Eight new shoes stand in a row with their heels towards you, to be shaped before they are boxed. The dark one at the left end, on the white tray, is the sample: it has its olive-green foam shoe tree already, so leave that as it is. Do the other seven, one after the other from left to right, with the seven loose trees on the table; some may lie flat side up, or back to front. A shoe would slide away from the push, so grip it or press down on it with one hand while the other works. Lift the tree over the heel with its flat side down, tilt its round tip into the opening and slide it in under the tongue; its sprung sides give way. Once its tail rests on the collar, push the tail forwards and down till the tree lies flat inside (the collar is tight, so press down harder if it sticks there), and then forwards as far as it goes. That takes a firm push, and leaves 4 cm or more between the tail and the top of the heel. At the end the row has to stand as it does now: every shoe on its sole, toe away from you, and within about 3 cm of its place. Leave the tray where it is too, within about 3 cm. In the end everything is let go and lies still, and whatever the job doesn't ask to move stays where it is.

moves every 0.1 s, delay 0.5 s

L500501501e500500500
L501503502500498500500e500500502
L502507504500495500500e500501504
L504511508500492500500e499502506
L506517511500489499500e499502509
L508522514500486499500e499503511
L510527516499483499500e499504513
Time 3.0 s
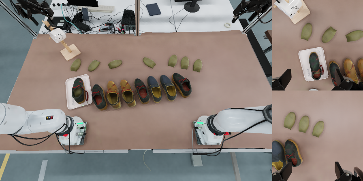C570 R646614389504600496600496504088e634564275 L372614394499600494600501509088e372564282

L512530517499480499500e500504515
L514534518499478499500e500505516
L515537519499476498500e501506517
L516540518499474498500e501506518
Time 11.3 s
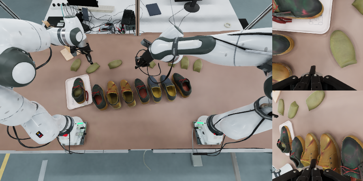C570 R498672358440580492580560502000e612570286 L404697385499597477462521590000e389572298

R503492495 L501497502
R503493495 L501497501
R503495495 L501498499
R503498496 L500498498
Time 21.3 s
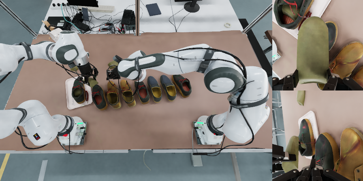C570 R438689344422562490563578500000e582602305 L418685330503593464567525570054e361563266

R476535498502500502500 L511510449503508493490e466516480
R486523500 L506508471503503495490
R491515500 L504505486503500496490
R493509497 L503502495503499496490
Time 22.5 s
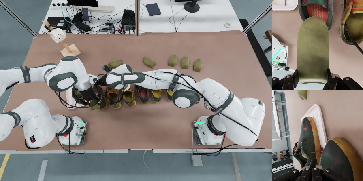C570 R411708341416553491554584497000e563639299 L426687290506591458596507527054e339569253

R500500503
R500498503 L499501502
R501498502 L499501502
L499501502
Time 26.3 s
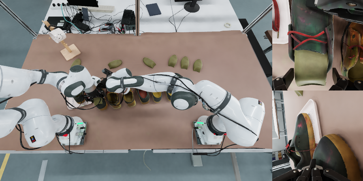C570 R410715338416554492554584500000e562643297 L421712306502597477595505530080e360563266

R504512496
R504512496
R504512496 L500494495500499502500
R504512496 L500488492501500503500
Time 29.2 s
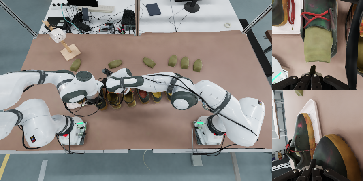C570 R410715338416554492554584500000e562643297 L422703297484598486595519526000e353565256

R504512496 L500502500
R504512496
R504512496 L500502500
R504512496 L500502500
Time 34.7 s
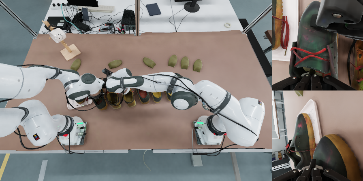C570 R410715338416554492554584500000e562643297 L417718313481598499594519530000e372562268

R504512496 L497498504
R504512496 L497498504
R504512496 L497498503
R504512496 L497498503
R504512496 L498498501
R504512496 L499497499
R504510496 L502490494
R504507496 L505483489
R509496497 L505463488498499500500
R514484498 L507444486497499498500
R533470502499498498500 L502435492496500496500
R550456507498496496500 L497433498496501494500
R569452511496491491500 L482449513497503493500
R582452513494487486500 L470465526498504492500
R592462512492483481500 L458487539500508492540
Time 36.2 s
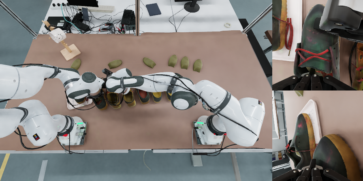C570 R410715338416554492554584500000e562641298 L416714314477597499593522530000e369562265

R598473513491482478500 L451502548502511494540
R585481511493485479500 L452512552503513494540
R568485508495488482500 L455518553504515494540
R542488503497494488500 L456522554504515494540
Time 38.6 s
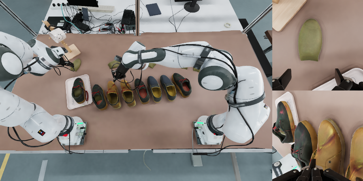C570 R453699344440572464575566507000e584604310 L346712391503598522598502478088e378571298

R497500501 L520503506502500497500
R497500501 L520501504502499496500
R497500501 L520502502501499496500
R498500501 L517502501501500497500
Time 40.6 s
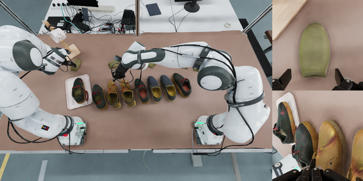C570 R452699345440571464574566507000e583605310 L344725399505597522597500475088e380580313

L500527500499499500500
L499531502
L496531504
L494524507
L493517508
L493512507
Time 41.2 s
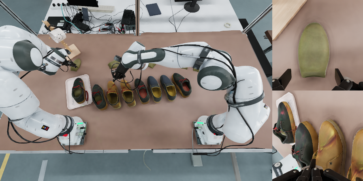C570 R452699345440571464574567507000e583605310 L345726399507597523597499475088e380581314

L494509506
L494508505
L494508505
L495508504500499501460
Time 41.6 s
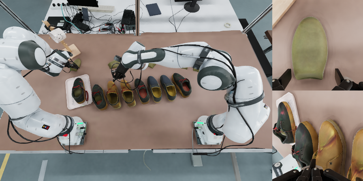C570 R452699345440571464574567507000e583605310 L346732398507597521597498475088e381584317

L496507503500500501460
L498505502500500501460
L500502501500500500460
L502502499500500500460
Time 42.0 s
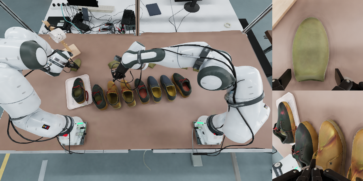C570 R452699345440571464574567507000e583605310 L345732399506597521597499475088e381585318

L502503497499500500460
L502502497499500500460
L502502497499500500460
L502502497
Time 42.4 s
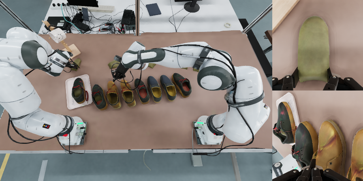C570 R452699345440571464574567507000e584605310 L344734400505597522597500475055e380586320

L502502497
L502502497
L502502497
L502496496
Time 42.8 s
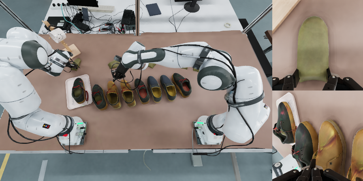C570 R452699345440571464574567507000e584605310 L344734400505597522597500476054e380586319

L502490496
L503473489
L505457483
L515443468496497499490
L527432456495495497490
L535437452495494496490
L539447451496495495490
L538459453496495494490
L534466456496496494490
L532468460497495494490
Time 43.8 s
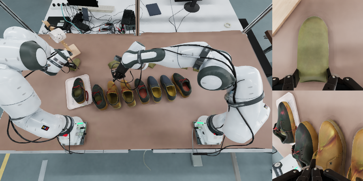C570 R452699345440571464574567507000e584605310 L344727397501598519597503476054e382582314

L531468463497495494490
L533467464498495494490
L533466465498495494490
L540459457496494494490
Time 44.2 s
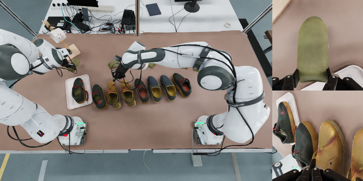C570 R452699345440571464574567507000e584605310 L351715387500599513598503480054e381571299

L545452448495493494490
L551449443494493495490
L553449442495492496490
L556458443495492497490
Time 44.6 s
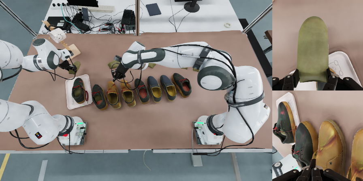C570 R452699345440571464574567507000e584605310 L358710376498600507599503484054e371565286

L558467444495492498490
L560475446494492499490
L565479447493491499490
L569480447492491498490
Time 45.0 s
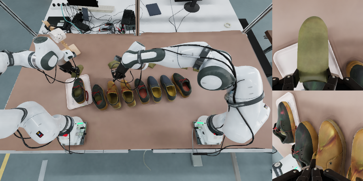C570 R452699345440571464574567507000e584605310 L374700360501600496600499491054e358564269

L570480448492491498490
R496504499 L569480449492491498490
R491509498 L568479449492490498490
R479520497 L568478449491490498490
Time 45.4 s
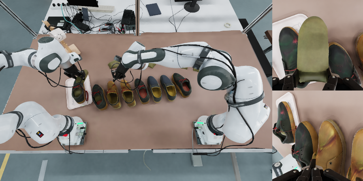C570 R452699345440571464574566507000e584605310 L392692343501599488600498498054e351565257

R467532496 L567477451491490499490
R462539497 L567477453491491499490
R459543501 L567479455491491500490
R467540506500503501500 L562489456493493500490
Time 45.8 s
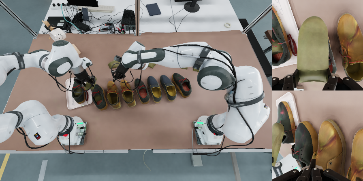C570 R452699345440571464574566507000e584605310 L411690329502598479600499504054e351565257

R475534510500504501500 L557497456494494501490
R482524511501504501500 L544503465497496501490
R485516511501503501500 L535505475499497500490
R486509509 L522501489500497500490
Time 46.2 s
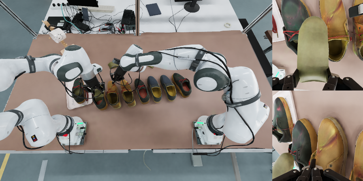C570 R449704342441572463575566509000e581608310 L431686312505595470599498513054e352564259

R487506507 L514497498500497499490
R487506506 L509493504500497498490
R488507505 L508491505500496498490
R488507504 L507491505501497498490
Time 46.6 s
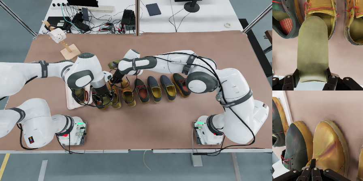C570 R444713341441571462574566508000e577618311 L448685296506593463599500517054e358563262

R488507504 L507491505501497498490
R489506505 L505492504501497498490
R490503506 L503494502
R493499507 L500496500
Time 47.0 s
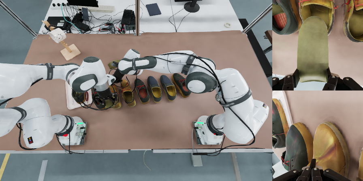C570 R444714342440571463574567507000e576619311 L451688292504593463599502516054e362563264

R496496506 L499497499
R499495504 L498497499
R501496502 L498498499
R502498500 L498498498
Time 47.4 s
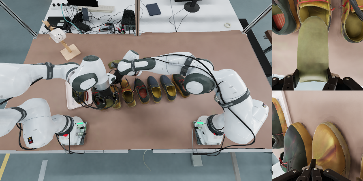C570 R442716342440571463574567508000e575621311 L453686293506593464598501518054e362563264

R503500499 L497500497
R503500498 L497501497
R503500498 L497501497
R503500498 L498501498
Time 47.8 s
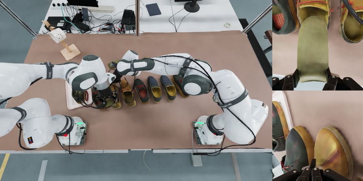C570 R440716344439571464574567507000e574623310 L454686294507593464598500520054e361563264

R503500498
R503500498
R503500498
R503500498
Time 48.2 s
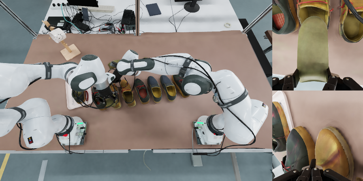C570 R440716344439571464574567507000e574623310 L453685293508593464598499520054e360563263

R502499499
R502499499
R502498500
R502498500
R502500499
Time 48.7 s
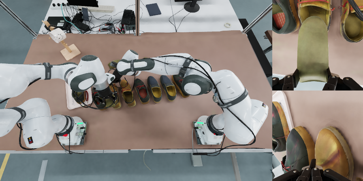C570 R440716344439571464574567507000e574623310 L453686293508593464598500520054e360563263

R502502498 L500500499500501500490
R502505498 L500506499
R501507499 L499513499499501500490
R501508500 L499522500498501500490
R500508500 L500531502
R499508501 L501537504497502499490
R499508501 L502540507497502499490
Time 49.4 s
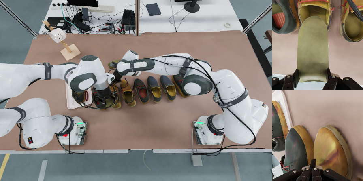C570 R441716343440571464574567507000e574623310 L453686293507593464598500519054e360563263

R499509501 L500539514499502500490
R499511501 L499537521
R499512501 L499534525501502501490
R499513501 L499531528502502501490
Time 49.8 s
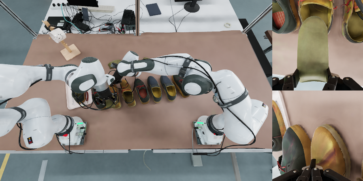C570 R442718342440571464575566507000e574623310 L452689292508592463598500520054e361563264

R499513501 L500528530503503501490
R499513500 L500527532503503501490
R499513500 L498526535504503501490
R499513500 L496526537505502501490
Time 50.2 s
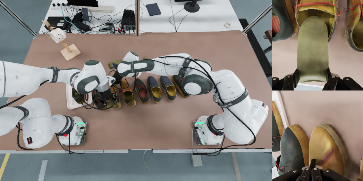C570 R442719342440572464575566507000e574623310 L451698295508592462598500520054e368562268

R499513500 L496523534505502502490
R499513500 L495519529504503502490
R499512500 L496515521503504502490
R499512500 L497511517502504502490
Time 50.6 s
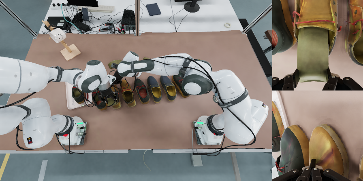C570 R442719342440572464575566507000e574623310 L450705301508593465598499520054e375563271

R499512500 L497509513502504501526
R499512500 L496509512502504501526
R499512500 L496509511502504501526
R499512500 L495509511501504502521
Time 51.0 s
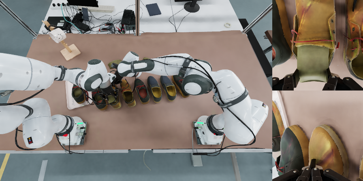C570 R442719342440572464575566507000e574623311 L450709308508595468598499522054e380563274

R499512500 L496508510501503502508
R499512500 L498506508501502502500
R499512500 L499504504
R499512500
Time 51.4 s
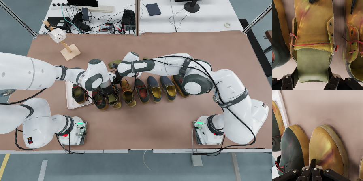C570 R442719342440571464574567508000e575623311 L450709309508595469598499522059e381563274

R499512500
R499512500 L501498498
R499512500 L500498498
R499512500 L500498499
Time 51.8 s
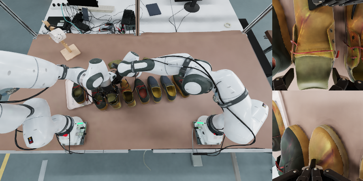C570 R442719342440571464574567508000e575623311 L449711312506595470598500519080e383564276

R499512500 L500491496503500500500
R499512500 L501484493506500501500
R499512500 L502479486510499501500
R499512500 L503476481512498501500
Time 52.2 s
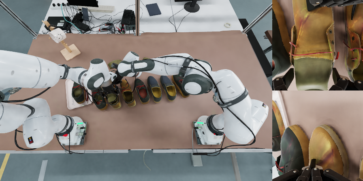C570 R442719342440571464574567508000e575623311 L449712312505595470598500518080e384564276

R499512500 L500478477512498500500
R499512500 L498481478510498500500
R499512500 L496486482507498499500
R499512500 L495489486506498499500
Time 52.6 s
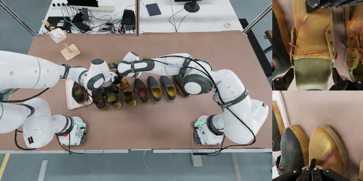C570 R442719342440571464574567508000e575623311 L450711312503596473599501516080e383564275

R499512500 L495491488506498500500
R499512500 L496492488507498500500
R499512500 L497492488507498500500
R499512500 L497491488507498500500
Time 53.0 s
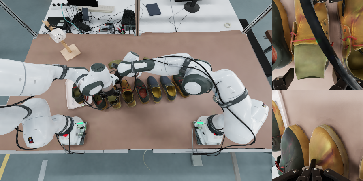C570 R442719342440571464574567508000e575623311 L452706308501599485599501516080e376563270

R499512500 L496493490505498500460
R499512500 L495494493503497499460
R499512500 L494496496502497499460
R499512500 L494497497501498499460
